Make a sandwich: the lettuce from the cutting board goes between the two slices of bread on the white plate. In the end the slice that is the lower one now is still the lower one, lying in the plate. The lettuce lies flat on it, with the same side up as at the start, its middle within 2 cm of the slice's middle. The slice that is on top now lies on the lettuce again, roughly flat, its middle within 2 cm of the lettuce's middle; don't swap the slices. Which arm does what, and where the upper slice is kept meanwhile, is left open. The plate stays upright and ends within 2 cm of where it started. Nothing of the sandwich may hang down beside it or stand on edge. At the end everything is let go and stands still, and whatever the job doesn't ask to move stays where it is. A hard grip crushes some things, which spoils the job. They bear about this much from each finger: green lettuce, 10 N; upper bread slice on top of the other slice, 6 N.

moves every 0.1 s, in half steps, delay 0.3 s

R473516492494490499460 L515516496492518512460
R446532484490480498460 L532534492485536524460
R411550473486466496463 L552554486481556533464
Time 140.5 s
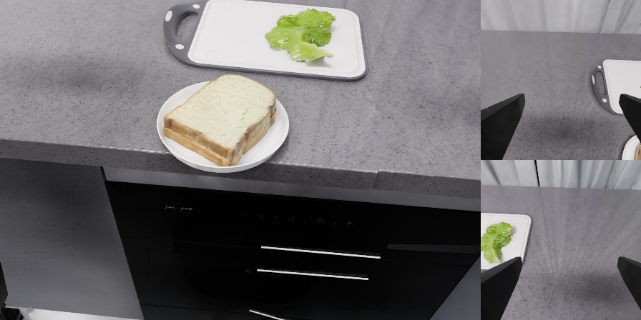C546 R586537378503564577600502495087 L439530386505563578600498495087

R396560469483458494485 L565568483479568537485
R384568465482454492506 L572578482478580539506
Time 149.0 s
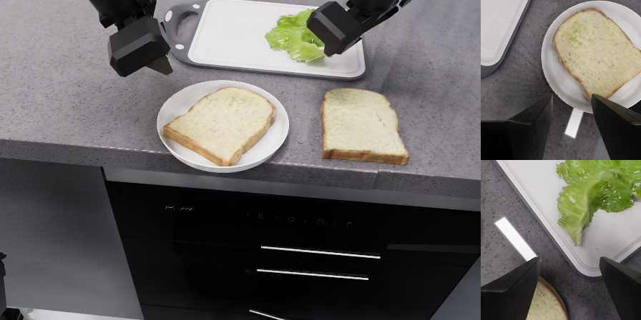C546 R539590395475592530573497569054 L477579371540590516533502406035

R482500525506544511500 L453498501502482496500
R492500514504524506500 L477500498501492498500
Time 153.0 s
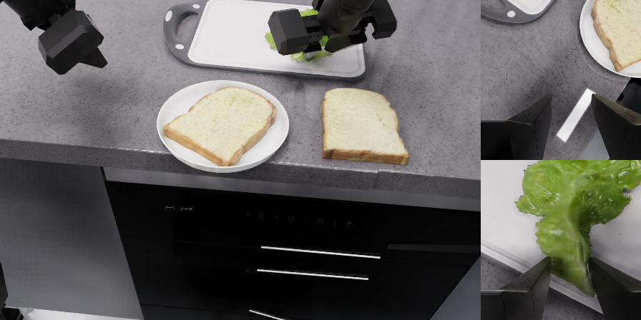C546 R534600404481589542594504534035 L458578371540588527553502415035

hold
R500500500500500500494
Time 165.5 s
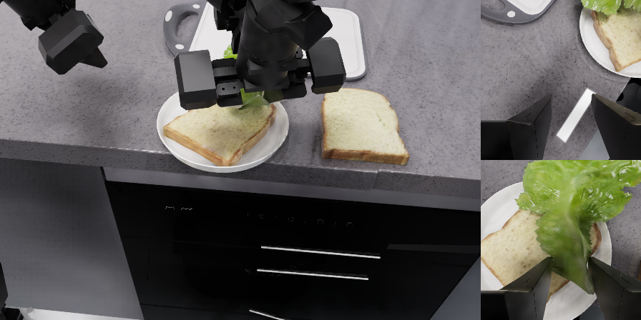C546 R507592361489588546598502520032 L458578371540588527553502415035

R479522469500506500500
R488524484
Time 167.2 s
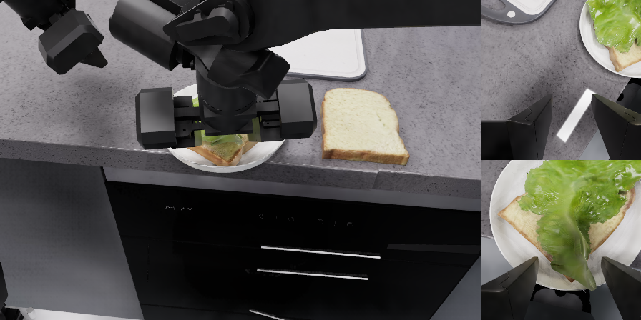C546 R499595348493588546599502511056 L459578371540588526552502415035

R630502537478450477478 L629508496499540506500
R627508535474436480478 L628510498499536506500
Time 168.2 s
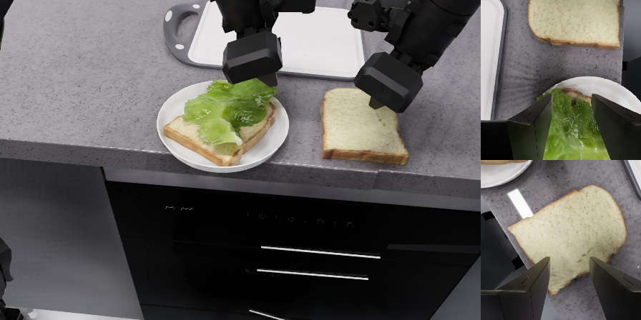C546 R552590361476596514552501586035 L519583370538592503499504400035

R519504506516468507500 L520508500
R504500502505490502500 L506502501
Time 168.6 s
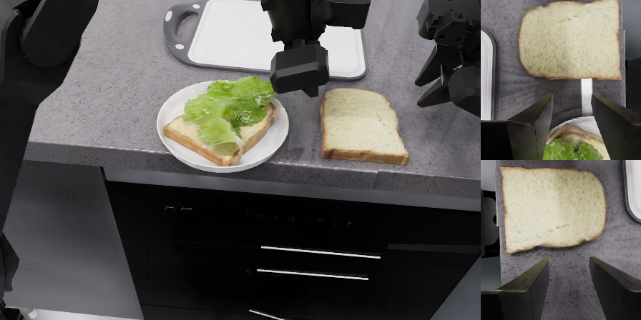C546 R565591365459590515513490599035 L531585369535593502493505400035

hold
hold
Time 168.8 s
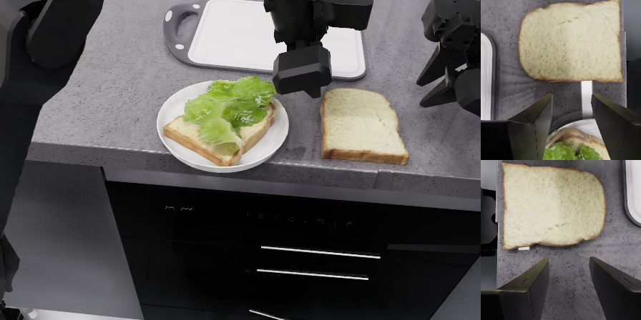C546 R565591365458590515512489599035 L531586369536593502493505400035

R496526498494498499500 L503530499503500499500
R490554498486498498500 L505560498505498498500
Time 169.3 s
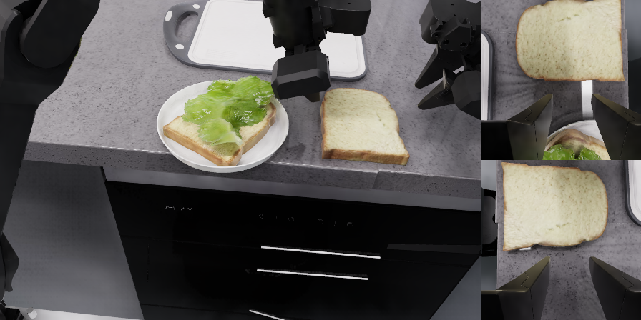C546 R564594364458590512511492599035 L531589369536593503493505400035

R485524500 L514524498
R485512500 L514508498
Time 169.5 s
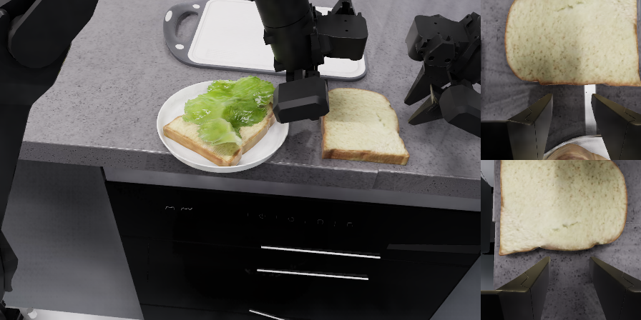C546 R563599364459591506510498599035 L532596369537593505494508400035

R489506500 L511502500
R496502498 L506498501
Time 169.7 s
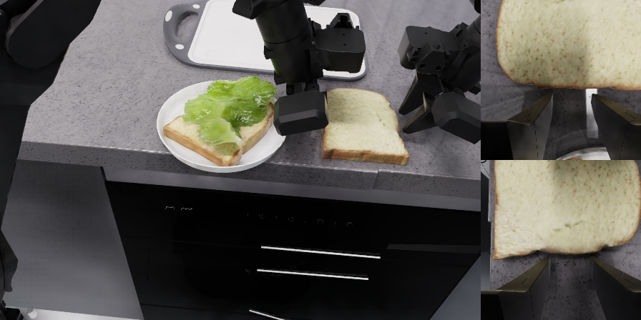C546 R562603364459591503510501599035 L533600369538592505494508400035

R498500499
hold
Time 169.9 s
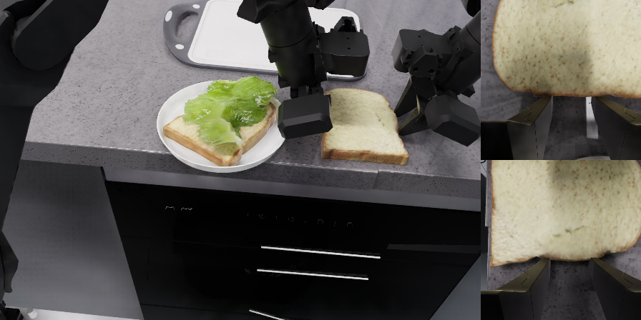C546 R561604364460591503510501599035 L534600369538592505494508400035

hold
hold
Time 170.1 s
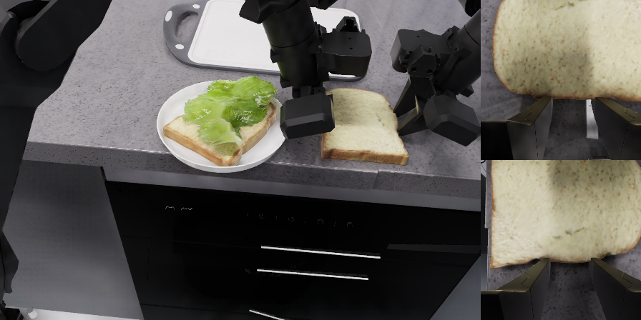C546 R561604364460591503510501599035 L535600369538592505494508400035

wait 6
R491474500 L491476500
R482450501 L483450499
R461426498500504500500 L464428501501506498500
R447420491500508500500 L449420501501510498500
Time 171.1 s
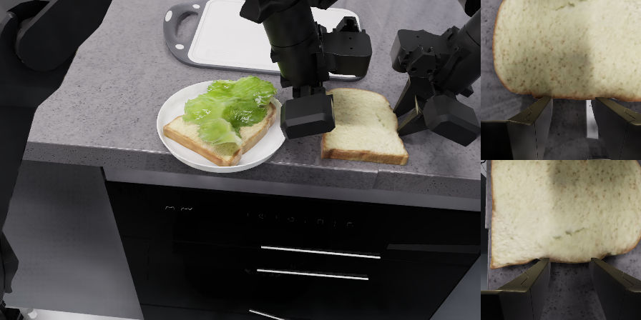C546 R560603364460592503510501599035 L534600369537593505495508400035

R418444487500522500500 L423448505501522498500
R398474483500534500500 L406478508500534500500
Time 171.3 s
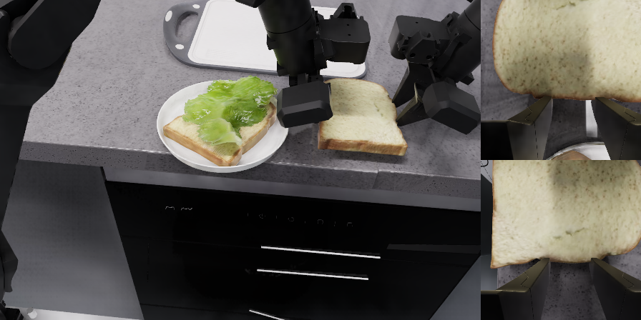C546 R558597364460592502511502599035 L532594369537593505495508400035

R385494477500544500500 L398502511500544500500
R384496474500548500500 L400502512500548500500
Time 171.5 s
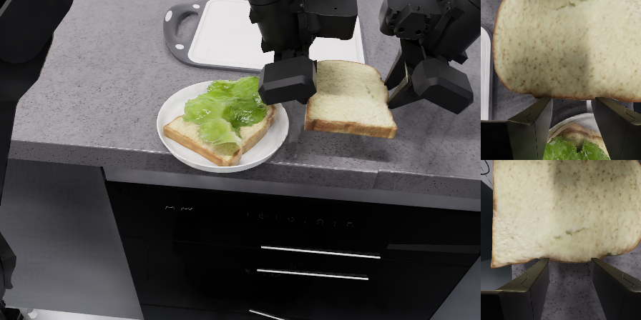C546 R552590363461592504515502599035 L526587369538592504490508401035

R390496477500546500500 L407500511501546498500
R394496481500540500500 L413502509499540497500
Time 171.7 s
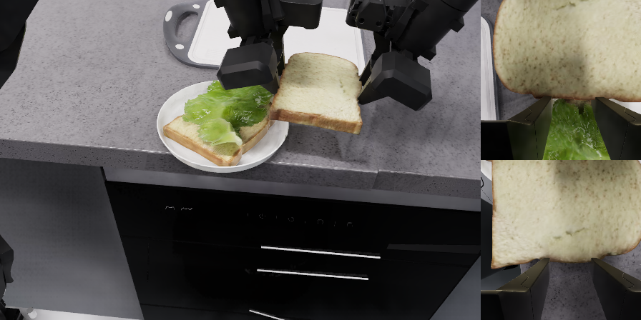C546 R541589361463592509528502596035 L516585371538592499478508403035

R412500487502528501500 L425508506498528499500
R429508492502520501500 L440512502500520500500
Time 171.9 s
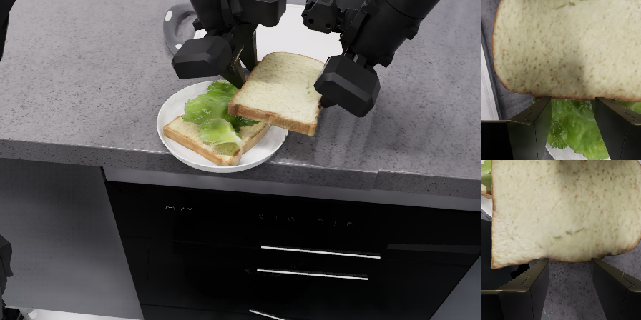C546 R529588359466593515543501590035 L507586372538592493462508408035

R456514500502510501500 L463516499500510500500
R473518501 L477522498
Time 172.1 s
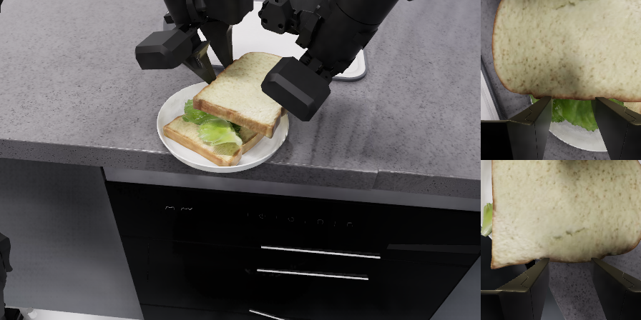C546 R519588357469593520554501584035 L498586373537592488450509414035

R490512502 L491514496
R497506501
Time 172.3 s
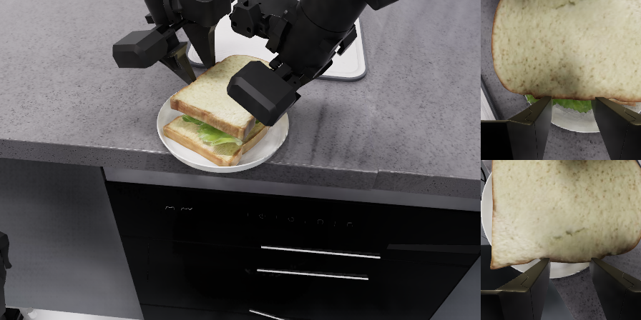C546 R513590356470593522559500581035 L493587373536592486446508416035

hold
hold
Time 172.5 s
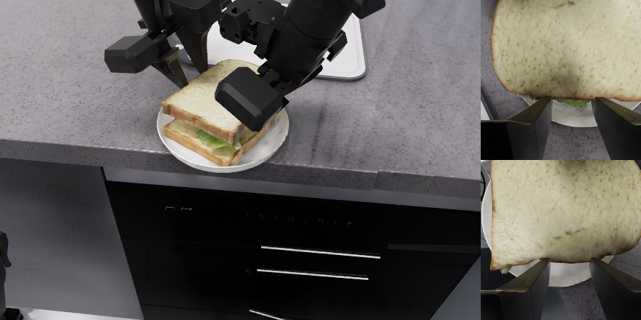C546 R511591356470593522559500580035 L491589373536592486445508417035

hold
hold
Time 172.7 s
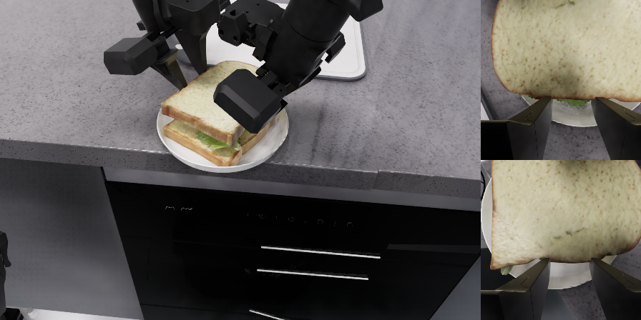C546 R511592356470593522559500581035 L491589373536592486445509417035

hold
R508498497 L494498504
R513498491 L484498511
R531484479 L468484523503498497500
R546470470 L452470533508494497500
R549454469 L453454532512496497500
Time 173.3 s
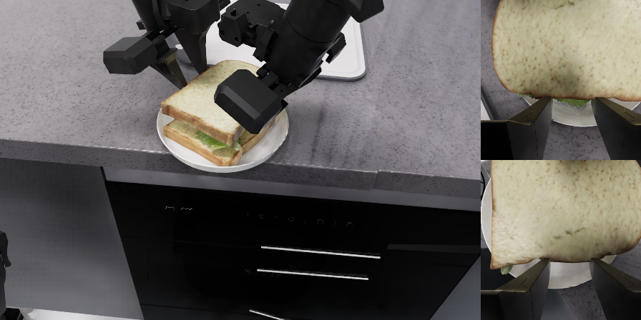C546 R511591356470593523559500580035 L491589373537592485445509417035

R543446473 L456446529514500498500
R531452481 L469454521514502498500
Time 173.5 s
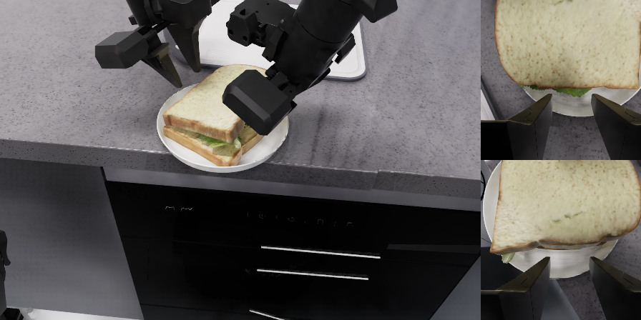C546 R514589354470593523560500580035 L487587375538591486446510417035

R522466486 L476468515510502498500
R512484492 L490484508504502500500
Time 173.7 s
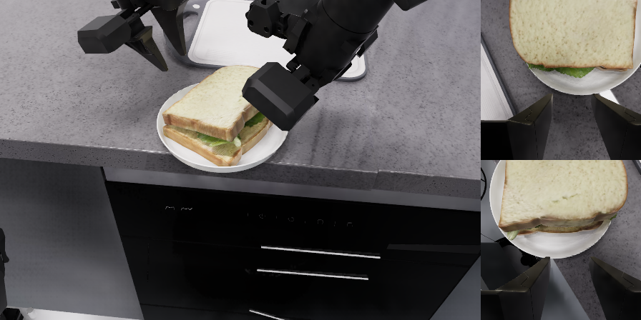C546 R519585351470593523560500580035 L483582378540591490447514417035

R504494495 L493494506
L498502504
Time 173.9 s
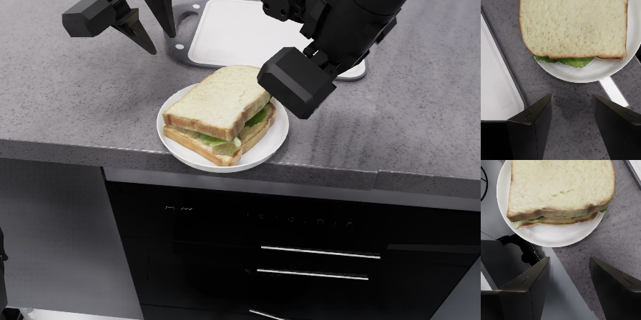C546 R522580349470593523560500580035 L480578380541591494446519418035

L497502503
L497502503
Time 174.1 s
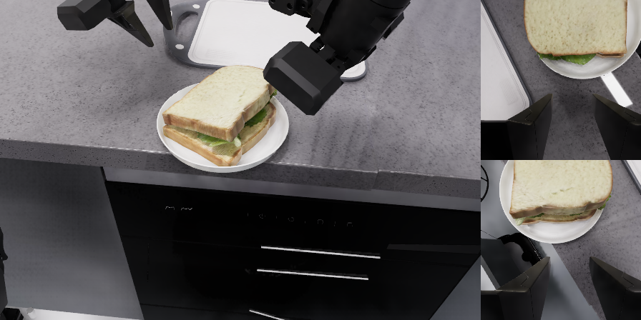C546 R523579349470593523560500580035 L479576380541591495445520419035

L497500503
hold
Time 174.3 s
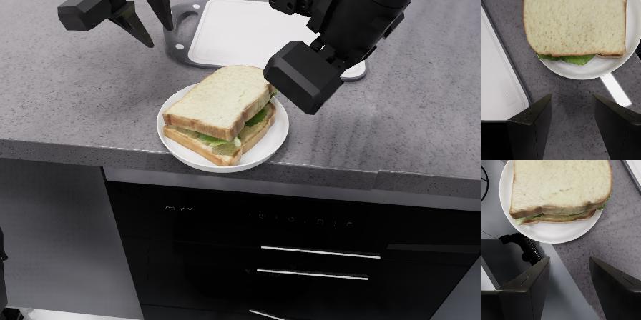C546 R523578349470593523560500580035 L479576380541591495445520419035

hold
hold
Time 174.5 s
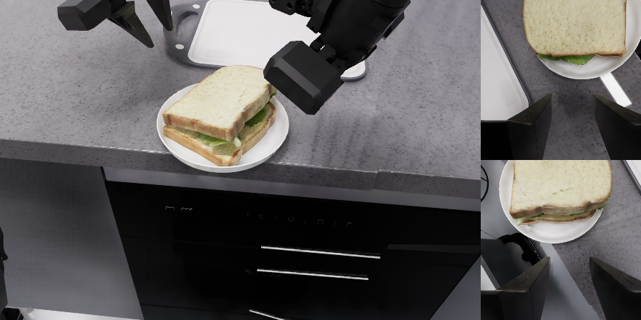C546 R523578349470593523560500580035 L479576381541591495445520419035

hold
hold
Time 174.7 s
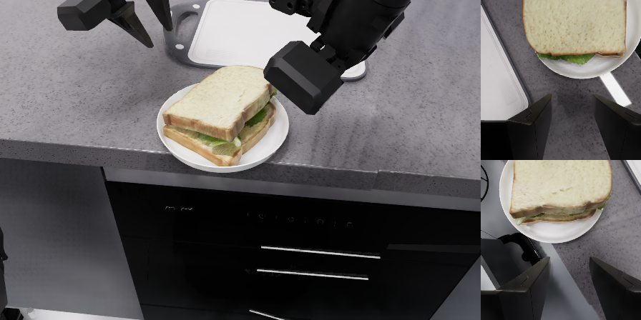C546 R523578349470593523560500580035 L479576381541591495445520419035

hold
hold
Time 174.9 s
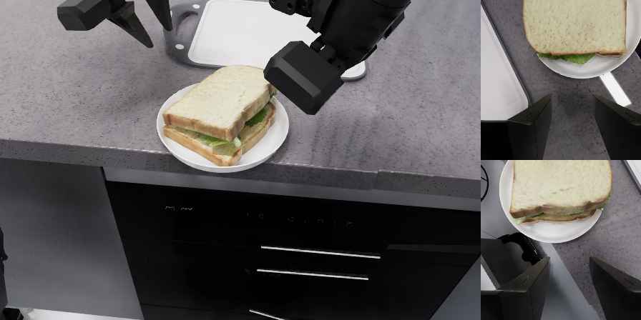C546 R523578349470593523560500580035 L479576381541591495445520419035

hold
hold
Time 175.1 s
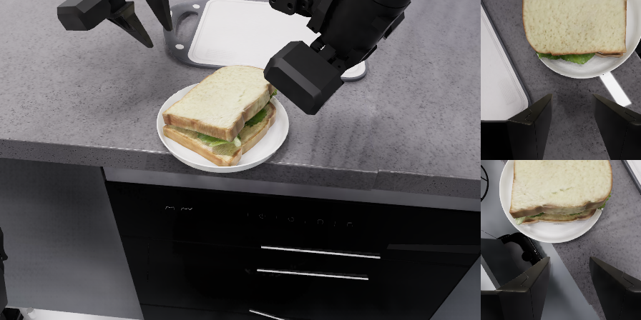C546 R523578349470593523560500580035 L479576381541591495445520419035

hold
hold
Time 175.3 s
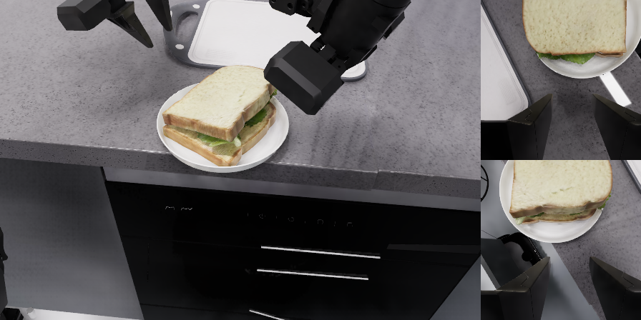C546 R523578349470593523560500580035 L479576381541591495445520419035

done
